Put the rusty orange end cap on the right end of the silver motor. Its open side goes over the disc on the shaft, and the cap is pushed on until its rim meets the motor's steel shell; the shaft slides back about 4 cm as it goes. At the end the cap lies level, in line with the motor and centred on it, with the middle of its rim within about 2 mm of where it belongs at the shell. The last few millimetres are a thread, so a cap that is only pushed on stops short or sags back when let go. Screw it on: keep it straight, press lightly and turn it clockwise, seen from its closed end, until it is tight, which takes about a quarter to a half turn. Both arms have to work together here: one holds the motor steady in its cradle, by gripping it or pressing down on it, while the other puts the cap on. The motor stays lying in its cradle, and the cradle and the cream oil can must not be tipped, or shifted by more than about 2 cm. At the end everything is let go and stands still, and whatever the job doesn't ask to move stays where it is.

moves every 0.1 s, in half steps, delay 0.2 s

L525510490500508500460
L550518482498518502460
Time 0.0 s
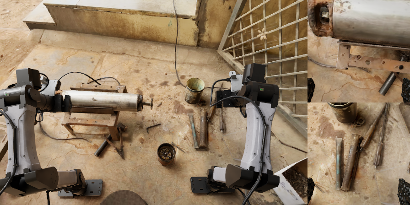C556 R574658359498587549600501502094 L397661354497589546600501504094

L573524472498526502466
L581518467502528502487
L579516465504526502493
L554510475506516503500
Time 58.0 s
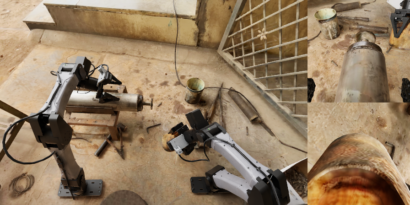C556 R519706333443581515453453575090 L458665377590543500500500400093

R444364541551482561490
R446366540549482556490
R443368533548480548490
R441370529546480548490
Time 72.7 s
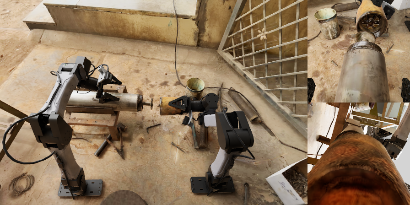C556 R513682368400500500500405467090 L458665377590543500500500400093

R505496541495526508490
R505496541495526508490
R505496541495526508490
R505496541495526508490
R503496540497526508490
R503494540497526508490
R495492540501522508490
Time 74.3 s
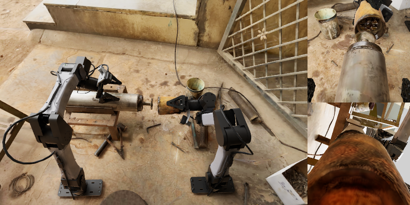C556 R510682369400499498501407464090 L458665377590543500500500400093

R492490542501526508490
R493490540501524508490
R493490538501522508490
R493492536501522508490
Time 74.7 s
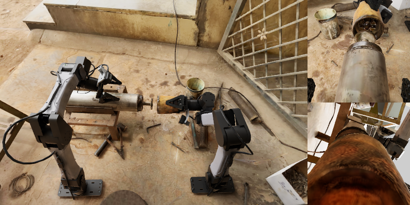C556 R510683370400499501501407463090 L458665377590543500500500400093

R493490536501522508490
R493486534501522508490
R493486534503522508490
R493486534503522508490
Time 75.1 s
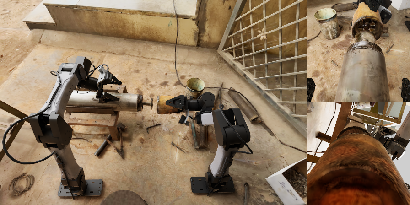C556 R509683371400499501501407464090 L458665377590543500500500400093

R493486534503522508490
R493486534503522508490
R493486534503522508490
R495486532503522506490
R497486530503520506490
R502486526504518504490
R502488522504516504490
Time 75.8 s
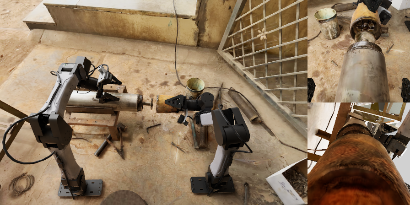C556 R508683372400498504501407464090 L458665377590543500500500400093

R502488520504514504490
R502490518504512504490
R502490518504512504490
R502490518504512504490
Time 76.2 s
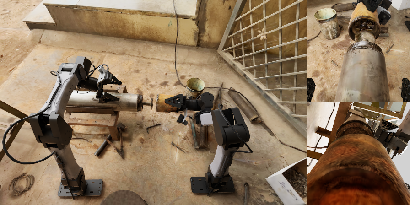C556 R508683373400497505501407464090 L458665377590543500500500400093

R502490518504512504490
R502488518504512504490
R500488518504512504490
R500490518504512504490
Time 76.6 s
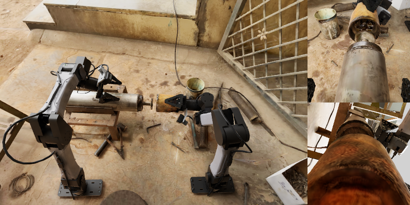C556 R508683373400497505501407464090 L458665377590543500500500400093

R502488518504512504490
R502488518504512504490
R495488514504510502490 L508506497499502508500
R489488509506508503490 L518512496500502518500
R489492507504508502490 L533524491501504530500
R494494505502512500490 L543530492501506540500
R487492511500514502490 L541538495502504548500
R479490514500514502490 L532544501502502550500
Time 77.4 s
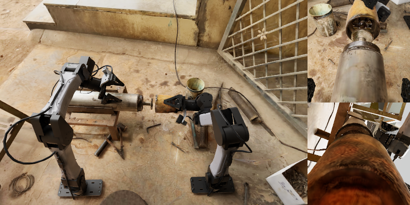C556 R507683372400497504501407464090 L462667376587549497497500400093

R481486512504514502490 L512546501496496542500
R481482510506512503490 L497554506495494536500
R485480513508512503490 L487550507495494530500
R487476515508512503490 L487548507496496526500
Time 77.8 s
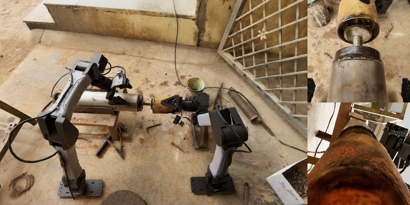C556 R504685372400498504501406466090 L469670374576564496492503400093

R487476513510512503490 L494548503494498522500
R491474513510510503490 L496540504494498518500
R491472513512510503490 L496532502495498514500
R489470513512510503490 L494526501495498512500
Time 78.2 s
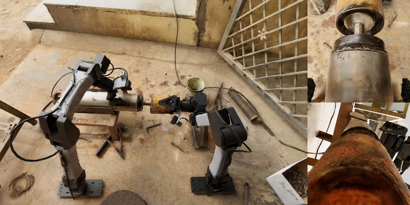C556 R501685372400498505500405468090 L468674375570571497493503400093

R485470513512510503490 L496524502493498509500
R481470510512508503490 L496522500493498507500
R487470511514508503490 L496522500493498507500
R493470511514508503490 L498518500493498507500
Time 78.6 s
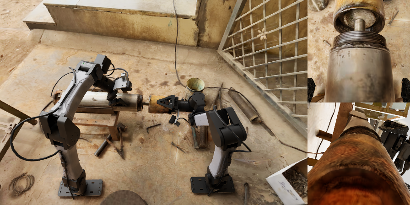C556 R499685373400498506500405468090 L468676375569573497493503400093

R501472512514508503490 L496518500493498507500
R501472510514508503490 L496518500493498507500
R501472508514508503490 L498518500496498506500
R501472508514506503490 L498516500496498506500
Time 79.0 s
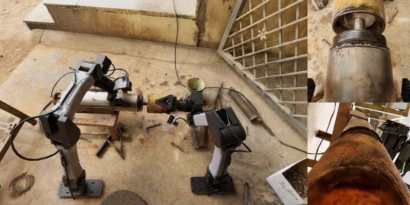C556 R497685373400498507500405469090 L467676375568573497493502400093

R501472508514506503490 L498516500496498506500
R501472506514506503490 L498516500496498506500
R501472506514506503490 L498516500496498506500
R501472506514506503490 L498516500496498506500
R501472508514506503490 L498516500496498506500
R501472506514506503490 L498514500496498506500
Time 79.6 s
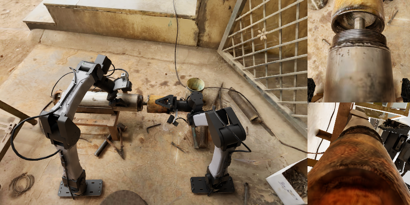C556 R497685373400498507499405469090 L467676375568573497493502400093

R501472506514506503490 L498512500
R502472504512504503490 L498510500
R502472504512504503490 L498508500
R502472504512504503490 L500508500
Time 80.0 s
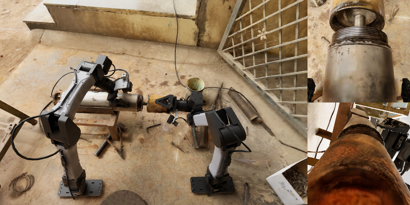C556 R497685373400498508499405468090 L467677375567574497493501400093

R502472504512504503490 L500508500
R502474504512504503490 L500508498
R502472502512504503490 L500506498
R502472502512504501490 L500506498
R502472502512504503490 L500506498
R502472502512504503490 L498506500
R502470502514502503490 L498506500
R502470502514502503490 L500506500
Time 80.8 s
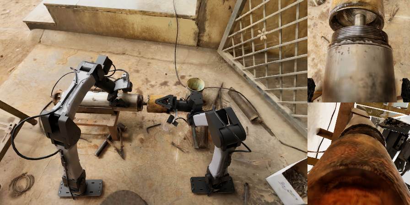C556 R498686374400499509499405469090 L467677375567575496494501400093

R502470502514502503490 L498506500
R502470500514502503490 L498506500
R502470500514502503490 L498506500
R502470500514502503490 L498506500
R486470501512502503490 L498506498
R472468502510500505490 L498508498
R464468501508500505490 L498518498499500508500
R464470499508500503490 L498528498501500516500
R468474499506502503490 L500526500501500514500
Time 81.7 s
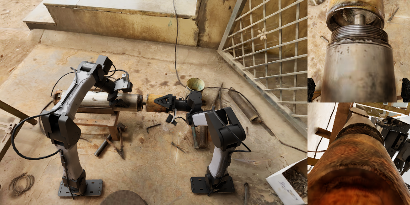C556 R496684374400498508499406467090 L467678375566575496494500400093

R464472501510502503490 L500522502501500510500
R462468503510506503490 L497514506
R468470503512506503490 L497510506
R478468502512504503490 L499508506
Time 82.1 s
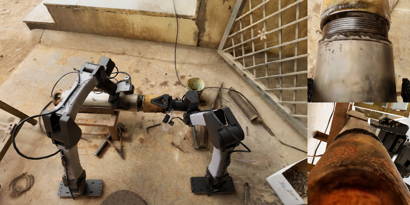C556 R491684373400499507499405469090 L467681374562579495493499400093

R482468502514502503490 L499506506502498500460
R482468502514502503490 L499504506502498500460
R486468501514502503490 L500504500500500500460
R486468501514502505490 L500502500500500500460
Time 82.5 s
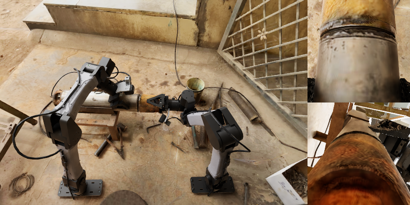C556 R487684373400500508498405469090 L467682375561579496493500400088

R486468501514502505490 L500502500500500500460
R486468501514502505490
R486468501514502505490
R486468501514502505490
R486468501514502505490
R486468501514502505490
R486468503514502505490
R486468501514502505490
R486468503514502505490
R486468503514502505490
R486468503514502505490
R486468503514502505490
R486468501514502505490
R486468501514502505490
R486470505503500506490
R483470507493498509490
R483470507481498510490
R483470507473500510490
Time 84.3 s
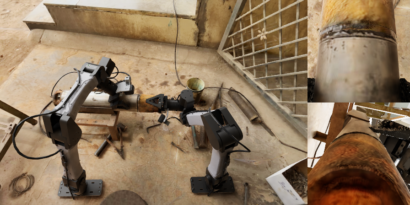C556 R487684373400500508498405469090 L467682375561579496493500400088

R483470507467500511490
R483470507465500511490
R483470507463502511490
R483470507463502511490
